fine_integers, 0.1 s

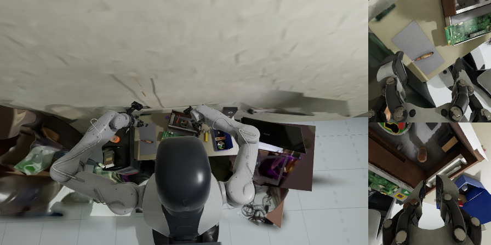R 442 -121 64, -1 1 -100, 54 -84 -1, 17. L 433 260 206, 21 -36 -91, -51 -83 21, 77. Camera 70 -22 1280, 31 0 -95, -5 -100 -2
44223,-12087,6404,-30063,-8733,95,1724,43265,26035,20605,27165,-7123,4255,7707

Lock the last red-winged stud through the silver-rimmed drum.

43066,-15209,6427,-29396,-11106,26,1794,43262,26025,20605,27166,-7131,4265,7752
